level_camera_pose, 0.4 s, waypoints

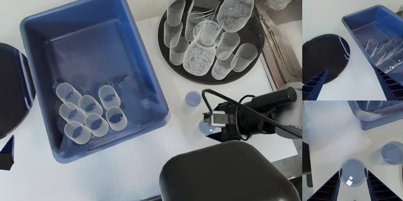R 174 901 158, -60 80 -2, -2 0 100, 52. L -406 745 107, 8 58 81, 99 2 -11, 103. Camera 1013, 0 97 26, 100 0 0
R544725290440580498498500600052 L398686277508558581599502489103

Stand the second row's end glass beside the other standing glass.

R543728289440580498498501600041
